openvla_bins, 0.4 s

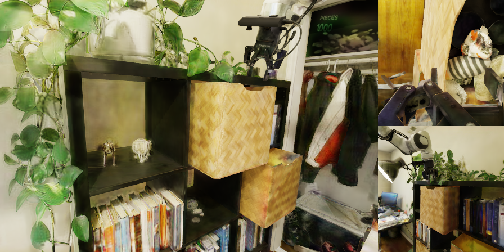R 243 -176 669, -15 92 36, -65 -37 66, 63. Camera 646, 3 -98 -18

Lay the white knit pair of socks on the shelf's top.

138 132 155 108 98 82 180
